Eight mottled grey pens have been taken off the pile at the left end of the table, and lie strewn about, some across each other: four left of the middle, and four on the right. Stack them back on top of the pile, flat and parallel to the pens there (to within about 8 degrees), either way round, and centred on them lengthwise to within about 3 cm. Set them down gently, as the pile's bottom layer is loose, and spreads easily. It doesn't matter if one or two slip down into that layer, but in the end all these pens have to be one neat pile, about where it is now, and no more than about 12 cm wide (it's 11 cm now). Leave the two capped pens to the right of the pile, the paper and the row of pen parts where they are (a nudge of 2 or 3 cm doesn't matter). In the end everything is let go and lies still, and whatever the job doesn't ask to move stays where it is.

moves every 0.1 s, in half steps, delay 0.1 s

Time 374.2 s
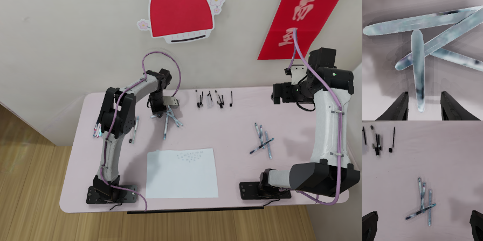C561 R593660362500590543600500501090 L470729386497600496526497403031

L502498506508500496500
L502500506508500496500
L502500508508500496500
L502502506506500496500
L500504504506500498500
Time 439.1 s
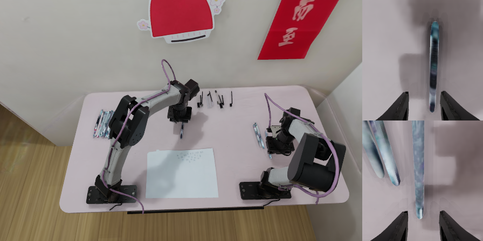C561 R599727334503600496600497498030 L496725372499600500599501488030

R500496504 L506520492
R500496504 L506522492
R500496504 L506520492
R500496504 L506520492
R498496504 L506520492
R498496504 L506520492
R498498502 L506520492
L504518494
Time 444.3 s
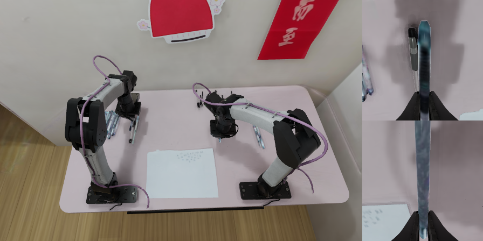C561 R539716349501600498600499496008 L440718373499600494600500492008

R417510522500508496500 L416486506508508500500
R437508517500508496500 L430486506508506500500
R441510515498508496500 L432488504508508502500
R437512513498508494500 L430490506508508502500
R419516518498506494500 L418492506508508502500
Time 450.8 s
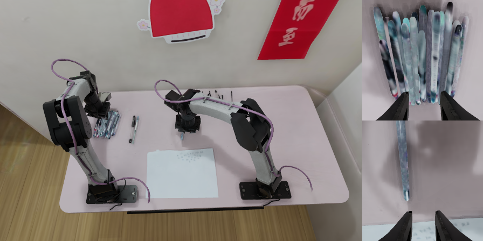C561 R506718356500600498600500491022 L408719375500600498599500486030

R591484485500490494500 L585464488502490500500
R587484485502490496500 L587466485502490500500
R560486495504492498500 L561470487502490500500
R558488497506492500500 L561472487502490500500
R564492497506490500500 L567474486502490500500
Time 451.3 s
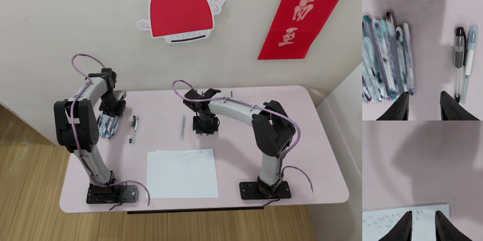C561 R523715352502600496600497494022 L425716375499600497599500485030

R582494490504490498500 L581474486502490500500
R562490499504492498500 L563474489502492500500
R558490499506492500500 L562474489502490500500
R564494495504490498500 L566474491504488498500
R583496488504490496500 L580474494504490498500
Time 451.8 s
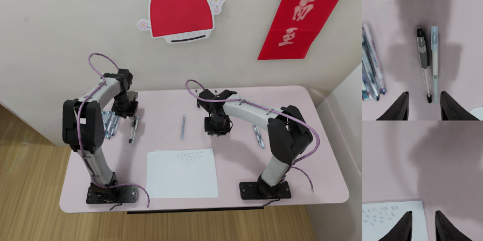C561 R535714349501600496600498497022 L438715373499600496599501485030

R562494495504492498500 L566474497506492498500
R564496495504490498500 L566474501506490498500
R570500492504490496500 L570478502504490498500
R585502488502490496500 L582480502504490498500
R564498493504490496500 L566486501502492500500
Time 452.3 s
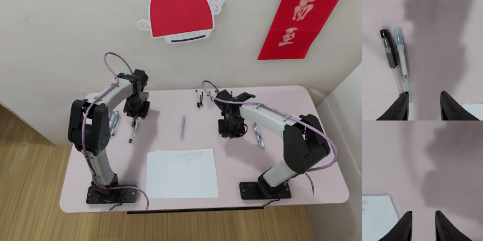C561 R550713347501600496600499499022 L453714372499600498599501486030

R562500493502488496500 L564494497498490500500
R569502488502488494500 L568494496498490500500
R585506484500488494500 L582494498500490500500
R565502487502490494500 L566492495500492500500
R563504487500486494500 L566494495500492500500
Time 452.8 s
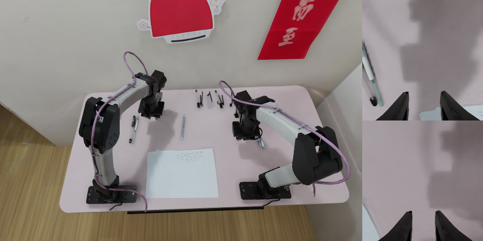C561 R563713345500600498600500500022 L468714371499600499599501486030

R571506484500486494500 L568496496500492500500
R587510479498488494500 L580500498500492500500
R565506485500488494500 L562498497500492500500
R563510485500484494500 L562502493498492500500
R569516484498482496500 L564504495498490500500
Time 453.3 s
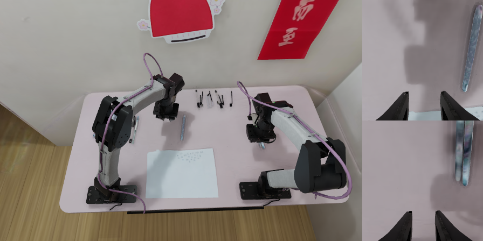C561 R576714342500600498600500503022 L482716370498600499599501485030

R577518482498486496500 L570506498500492500500
R569522486500484496500 L570514494500494500500
R558524491502480496500 L560516491498494500500
R550526493502482496500 L548514496500492500500
R540528498502484496500 L534518500500492500500
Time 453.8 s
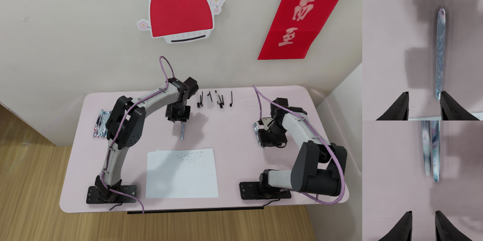C561 R589717338500600497600500506022 L495720370498600499599502486030

R528528501502486496500 L526516501500492500500
R522530501500488496500 L522516505502494498500
R516526501500492496500 L520510507502496498500
R514524501498494496500 L518508507504496496500
R510524501498496496500 L514508507
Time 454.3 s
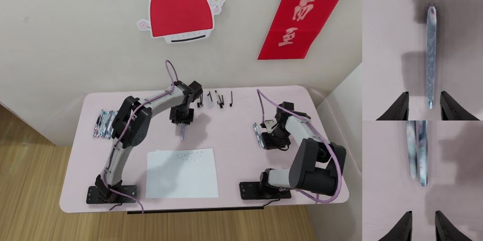C561 R593722338501600499599499512022 L498725369497600497599503488030

R510526499 L514510505
R508520498 L510510501
R508516498 L506514498
R508514500 L504514496
R508514496 L502512496
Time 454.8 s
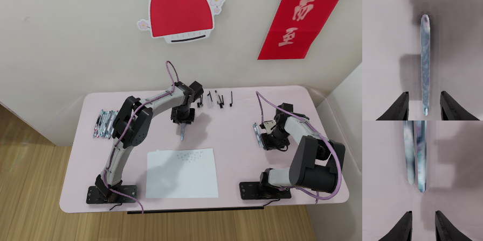C561 R594724338501600499599499513022 L499726370499600500599501488030

R508514496 L504510496
R508512494 L504508496
R506510494 L502508496
R506510494 L502506496
R506508494 L502506496
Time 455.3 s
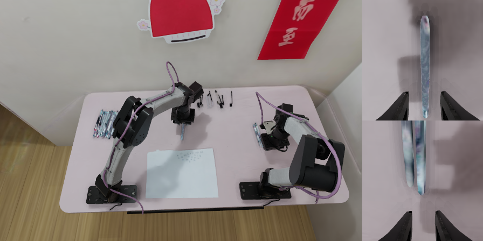C561 R594725338501600500599499513022 L499727370499600500599501488030

R506508494 L502506496
R506508494 L502504496
R506508494 L502504496
R506508494 L502504496
R506508494 L502504496
R506508494 L502504496
R506506494 L502504496
R504504496 L502502496
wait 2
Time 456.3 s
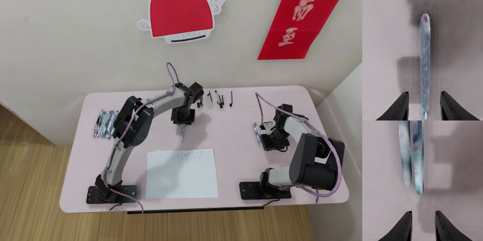C561 R594726338502600498599498513022 L499727370498600499599501489030

hold
R500508498
R500514500
R500516500
R500516502
R500514506
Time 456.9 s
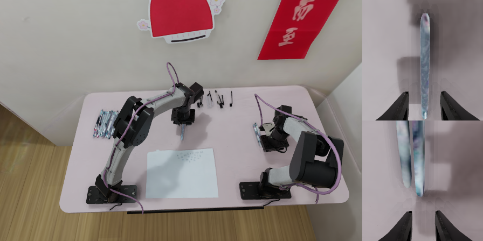C561 R594728337502600497599499513022 L499727370498600499599501490030

R500514506502500502500
R500514506
R500516504
R500514504
R498516504
